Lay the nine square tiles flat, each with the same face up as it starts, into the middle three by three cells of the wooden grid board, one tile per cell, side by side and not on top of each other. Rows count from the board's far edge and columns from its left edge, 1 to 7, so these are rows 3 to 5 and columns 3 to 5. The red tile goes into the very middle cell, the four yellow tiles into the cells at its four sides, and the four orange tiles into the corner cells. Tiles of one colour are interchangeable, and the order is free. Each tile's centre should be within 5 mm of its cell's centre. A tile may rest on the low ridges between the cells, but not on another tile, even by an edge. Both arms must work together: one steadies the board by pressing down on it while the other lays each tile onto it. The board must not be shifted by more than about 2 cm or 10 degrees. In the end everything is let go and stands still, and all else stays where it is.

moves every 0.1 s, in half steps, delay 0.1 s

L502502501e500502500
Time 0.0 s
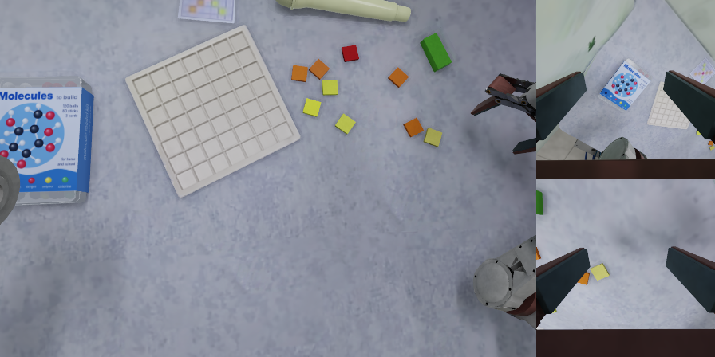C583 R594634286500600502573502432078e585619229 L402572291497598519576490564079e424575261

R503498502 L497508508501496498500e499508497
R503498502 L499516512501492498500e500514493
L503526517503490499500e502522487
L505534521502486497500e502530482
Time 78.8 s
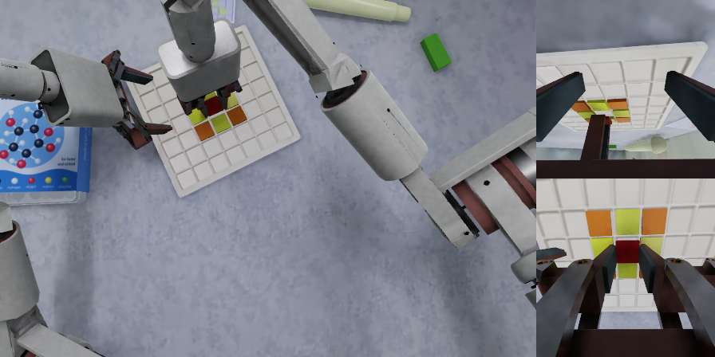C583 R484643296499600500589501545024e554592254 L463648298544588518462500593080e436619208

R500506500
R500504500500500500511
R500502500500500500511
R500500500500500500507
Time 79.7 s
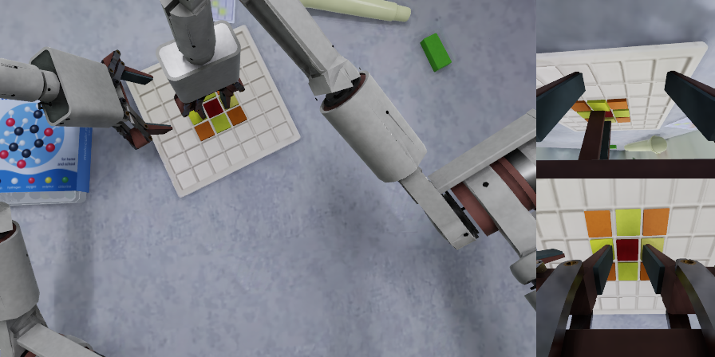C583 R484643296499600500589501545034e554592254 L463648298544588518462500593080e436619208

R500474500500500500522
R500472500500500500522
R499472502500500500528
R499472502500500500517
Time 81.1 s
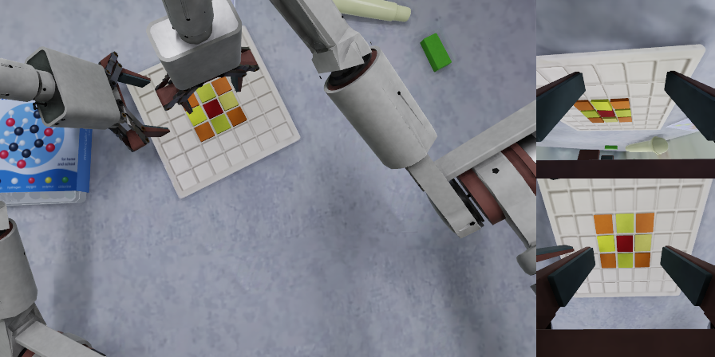C583 R485633296500600499589500545070e553588257 L461641296543589516462502592080e436618210

L497450505e499490526
L499490504
hold
hold
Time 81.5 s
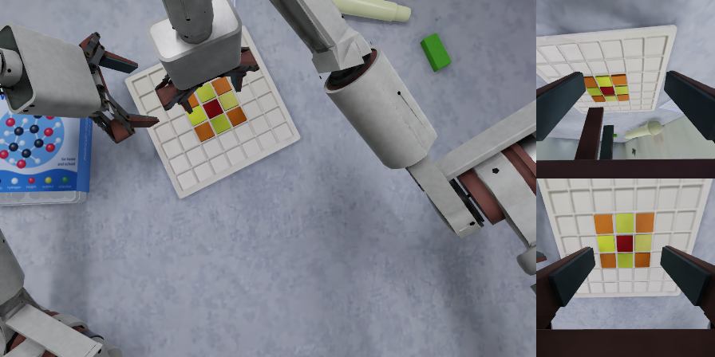C583 R484633296500600499589500545070e553588257 L461635297543589517462500593080e435616215

hold
hold
hold
hold
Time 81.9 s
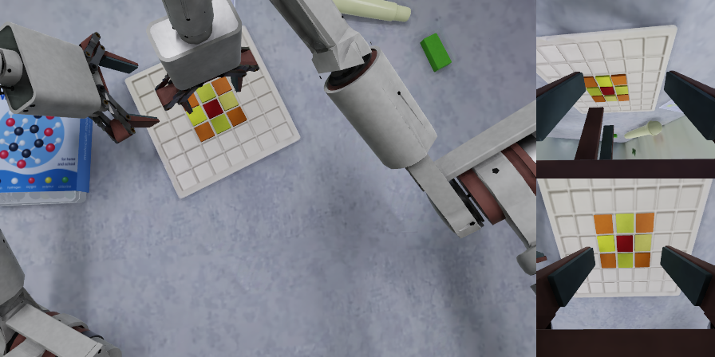C583 R485633296500600499589500545070e553588257 L461635297543589517462500593080e435616215

hold
hold
hold
hold
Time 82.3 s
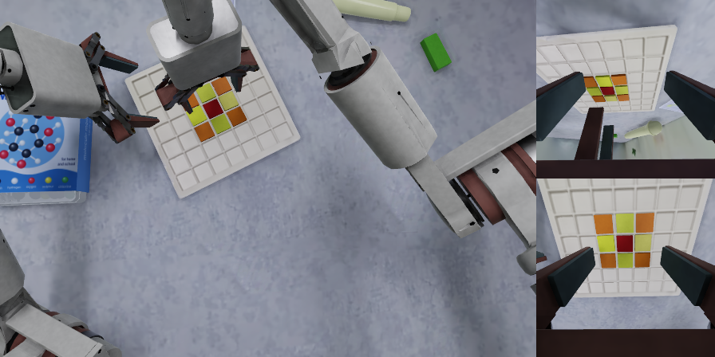C583 R485633296500600499589500545070e553588257 L461635297543589517462500593080e435616215

hold
hold
hold
hold
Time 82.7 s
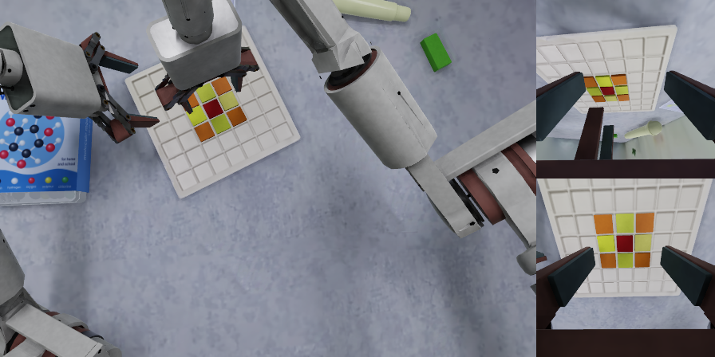C583 R485633296500600499589500545070e553588257 L461635297543589517462500593080e435616215

done
